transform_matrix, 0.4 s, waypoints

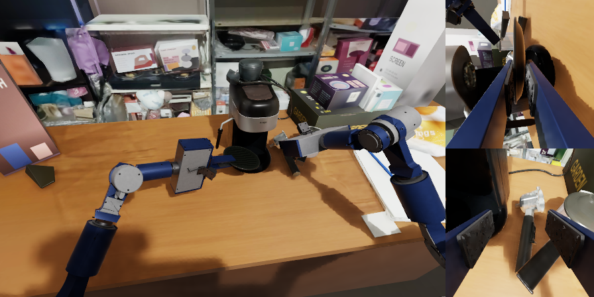R 643 -255 117, 76 14 -64, 25 -96 9, 59. L 586 -47 97, 43 -85 -31, -13 28 -95, 12. Base. Head -2 42. Camera 118 -2 557, 75 -4 -66, -5 -100 0
right matrix: 0.602 0.254 0.757 0.643 0.227 -0.963 0.143 -0.255 0.765 0.085 -0.638 0.117; gripper: 0.059
left matrix: -0.893 -0.135 0.428 0.586 -0.449 0.275 -0.850 -0.047 -0.003 -0.952 -0.306 0.097; gripper: 0.012
base: 0.000 0.000 0.000
head: -0.036 0.732

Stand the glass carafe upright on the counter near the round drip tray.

right matrix: 0.657 -0.056 0.752 0.627 -0.004 -0.997 -0.071 -0.296 0.754 0.044 -0.656 0.153; gripper: 0.060
left matrix: -0.891 -0.108 0.441 0.550 -0.454 0.222 -0.863 -0.005 -0.005 -0.969 -0.247 0.130; gripper: 0.000
base: 0.000 0.000 -0.001
head: -0.035 0.731
